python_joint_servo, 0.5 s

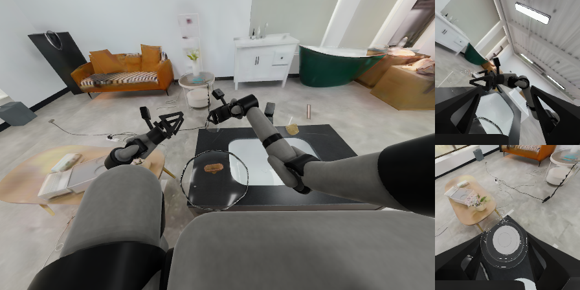R joints -23 -10 -19 -85 -6 52 -32, 668 103 143, 50 65 -57, 74 -67 -12, 70. L joints 12 15 36 -122 67 62 -51, 513 222 249, 59 -76 28, -66 -26 70, 90. Torso joints 589. Base. Camera 63 62 554, 70 4 -72, 1 -100 -5
right.servo_j([-0.403, -0.168, -0.334, -1.479, -0.102, 0.916, -0.566])
right.gripper.move(0.070)
left.servo_j([0.205, 0.270, 0.629, -2.125, 1.162, 1.090, -0.895])
left.gripper.move(0.090)
torso.move(0.589)
base.move(0.000, 0.000, 0.000)

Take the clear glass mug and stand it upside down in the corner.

right.servo_j([-0.536, -0.336, -0.326, -1.038, -0.260, 0.761, -0.514])
right.gripper.move(0.030)
left.servo_j([0.204, 0.275, 0.629, -2.125, 1.155, 1.090, -0.895])
base.move(0.000, 0.000, 0.001)
